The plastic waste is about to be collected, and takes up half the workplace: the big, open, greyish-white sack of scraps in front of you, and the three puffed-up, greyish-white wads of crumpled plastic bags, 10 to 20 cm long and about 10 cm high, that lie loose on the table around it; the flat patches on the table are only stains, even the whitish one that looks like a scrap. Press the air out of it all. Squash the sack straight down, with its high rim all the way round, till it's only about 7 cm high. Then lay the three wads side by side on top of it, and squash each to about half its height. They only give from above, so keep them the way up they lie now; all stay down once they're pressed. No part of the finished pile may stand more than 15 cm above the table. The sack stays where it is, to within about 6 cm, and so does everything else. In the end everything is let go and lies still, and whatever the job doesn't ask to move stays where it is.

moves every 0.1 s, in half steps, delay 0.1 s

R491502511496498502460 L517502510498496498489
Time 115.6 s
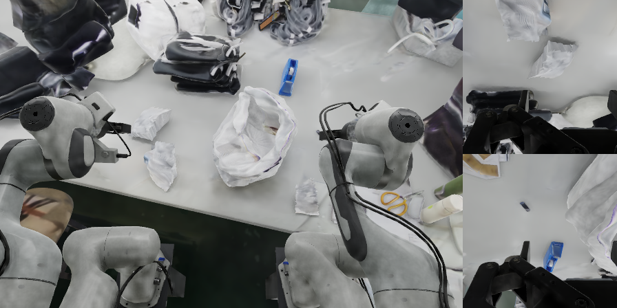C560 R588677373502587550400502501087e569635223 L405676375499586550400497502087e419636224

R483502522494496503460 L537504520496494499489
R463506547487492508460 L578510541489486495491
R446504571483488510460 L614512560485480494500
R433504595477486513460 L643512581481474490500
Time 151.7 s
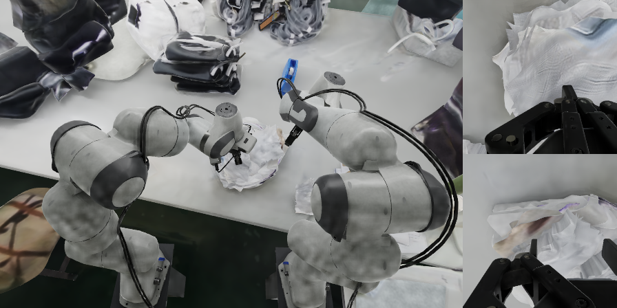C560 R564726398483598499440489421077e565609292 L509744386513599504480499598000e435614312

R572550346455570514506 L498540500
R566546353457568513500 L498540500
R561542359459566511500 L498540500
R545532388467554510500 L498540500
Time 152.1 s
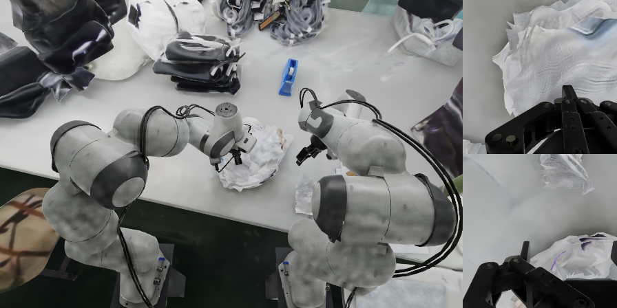C560 R577734377476596484418471450088e565608289 L509744386513599504480499598000e435614312

R529522412473542509500 L498540500
R511510444483526506500 L498540500
R500502468491514505500 L498540500
R494496483495506505500 L498540500
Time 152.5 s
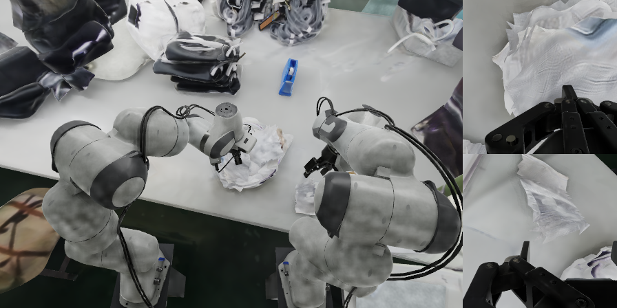C560 R584739365470593478411464472088e566608288 L509744386513599504480499598000e435614312

R491494489 L498540500
R491494489 L498540500
R493494491 L498540500
R493494493 L498540500
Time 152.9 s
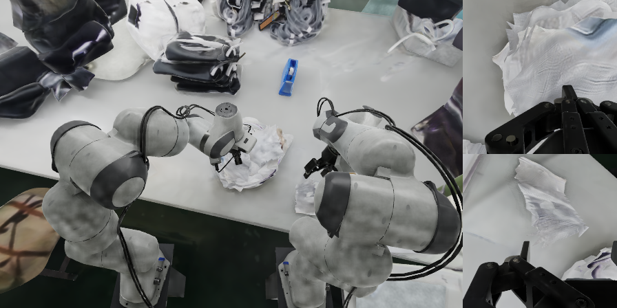C560 R583739364469592477411463474088e566608288 L509744386513599504480499598000e435614312

R496496497 L498540500
R494498501 L498540500
R496500500 L498540500
R496500502 L498540500
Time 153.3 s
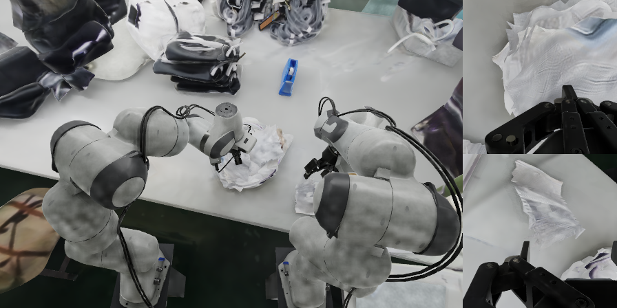C560 R583738363468592477411462475088e565608288 L509744386513599504480499598000e435614312

L498540500
L498540500
L498540500
L498540500
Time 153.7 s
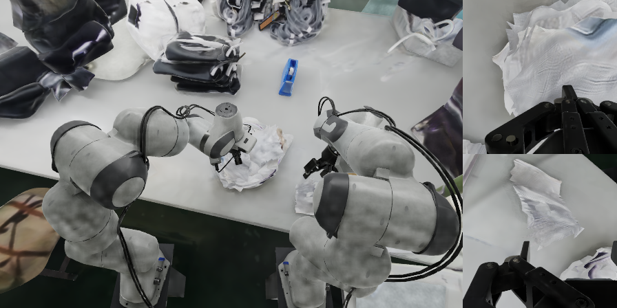C560 R583738363467592477411462475088e565608288 L509744386513599504480499598000e435614312

R500520496 L494522499
R499538494 L492502499
R499570488 L486472500
R501598488 L480444498
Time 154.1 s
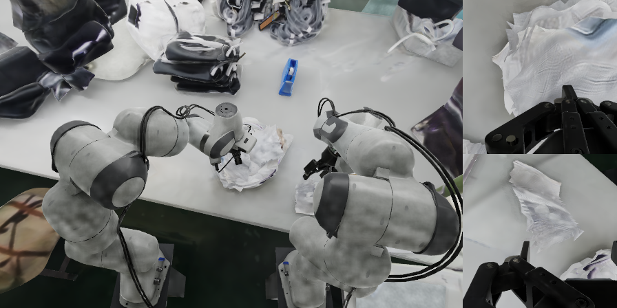C560 R582739362467591476411461475088e565608288 L509744386513599504480499598000e435614312

R490598487502502500500 L474418499
R480586488 L468398500
R469558492 L462390501499502504540
R461534495 L456392501499502504540
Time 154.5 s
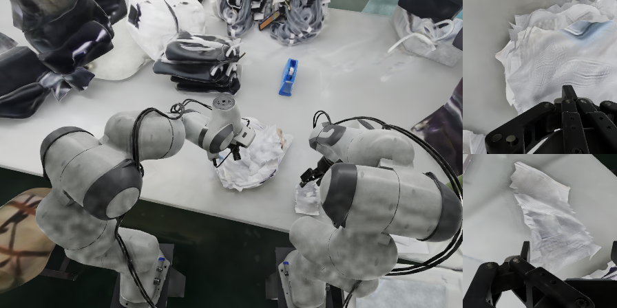C560 R581751359466591476411461476088e569609293 L507735387513599503479500598001e433612305

R468524498506498487500 L444394505500500496540
R476522501509496477500 L436398508501500488540
R484522500514498464500 L425404509502500482540
R490522497515498458500 L414410509502502480540
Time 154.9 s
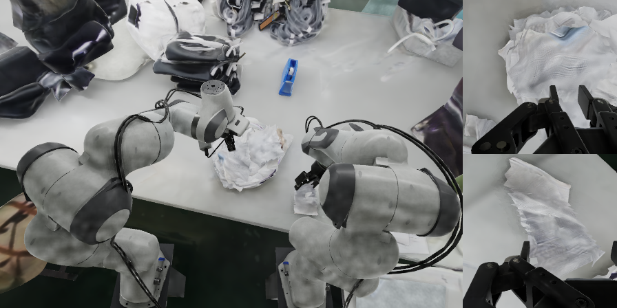C560 R577755358470593478410464474088e568609294 L501720389518598504479499598033e430609294

R495520495516496454500 L408418505502502480540
R501518492516496452500 L408420505503502479540
R503516494514496454500 L410422503503502479532
R503514496515496458500 L414422503503502477524
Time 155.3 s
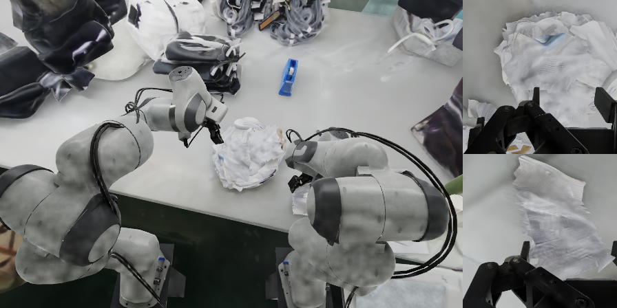C560 R575758357488598483406484471088e562609289 L489707394529596507479499598068e427608284

R504508500512496470460 L416422502501502478515
R502504504510498483460 L416424502501502478506
R503500506507500489460 L418424504501502476500
R501498508505500493460 L420424506501502476500
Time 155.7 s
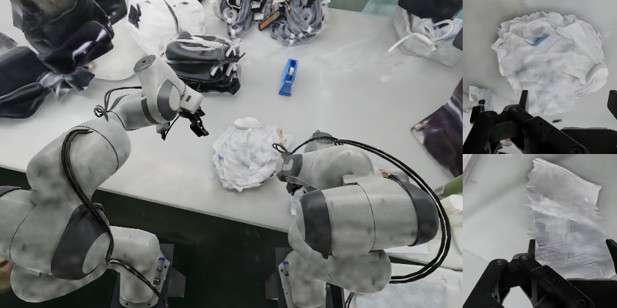C560 R575759356501599486405497469072e558609286 L476696397540591510479498598087e423609276

R501500506505500493460 L430430505501502478500
R499500506503498496460 L442436505500502480500
R497480508503498496460 L466456500498502486500
R495460511 L484474498497504492500
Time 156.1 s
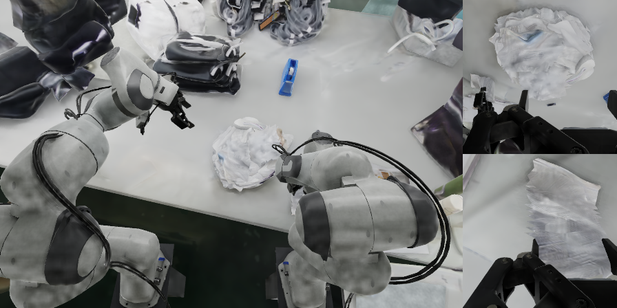C560 R576758356502599487405498469069e557609284 L465687398549586513478498598087e420609272

R494414513 L498486496496504497500
R490372515 L501490496494504499500
R483336522 L501492496494502499500
R477316527 L501492496
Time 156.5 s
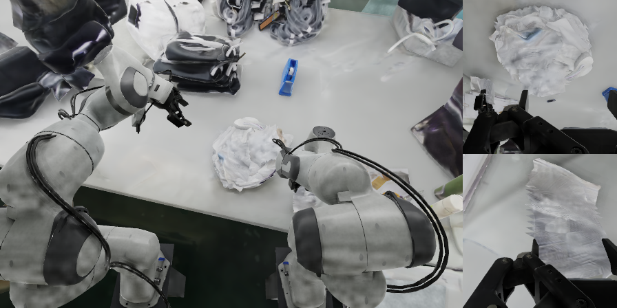C560 R576749357504599486405500469069e553611276 L464685398550585513479498598087e420609272

R467334530504500501490 L500494498
R460362533504502501490
R449402541502522504490
R438432550500542504490 L499502504
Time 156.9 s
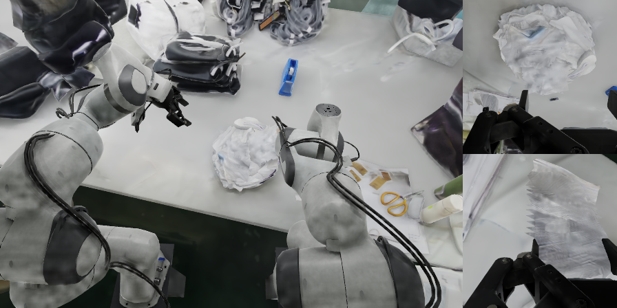C560 R573726362506599489404502471069e547615261 L464684398551585511480499598087e420609272

R414460569499564506490 L498504502
R398478587497576506490
R386490601495582507490
R383494609495586509490
